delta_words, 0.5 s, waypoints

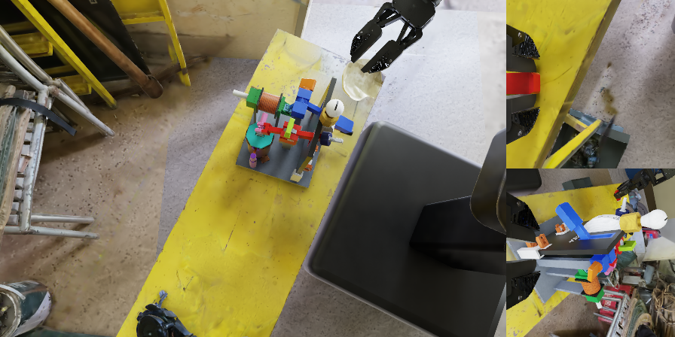R 235 716 378, -65 50 -58, -66 0 75, 21. L -31 899 -266, -24 97 0, 2 1 -100, 25. Camera 913, 0 98 20, 100 0 0

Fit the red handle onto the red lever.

R right 0 open 1 L right 19 up 60 away 32 tipaway 6 tipright 2 close 25
